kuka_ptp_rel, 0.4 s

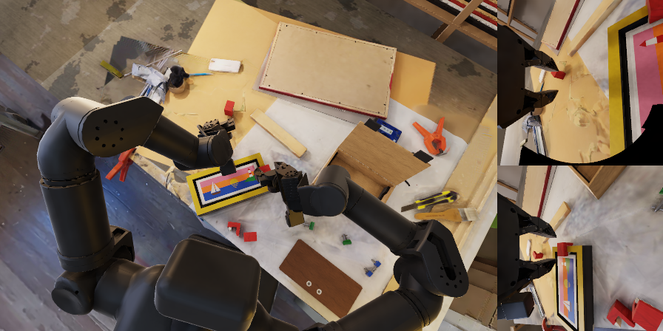R joints 94 -134 -96 -119 50 -46 54, 409 -12 106, 39 35 -85, -64 77 3, 56. L joints 43 168 26 -126 24 45 -24, 516 191 85, 56 22 -80, -57 81 -17, 51. Camera 158 -38 957, 27 9 -96, 36 -93 1

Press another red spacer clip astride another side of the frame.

R: GRIP(56.7)
L: PTP_REL {A1 1.75, A2 1.29, A3 -7.29, A4 2.76, A5 -18.16, A6 -4.90, A7 1.26}
L: GRIP(50.1)
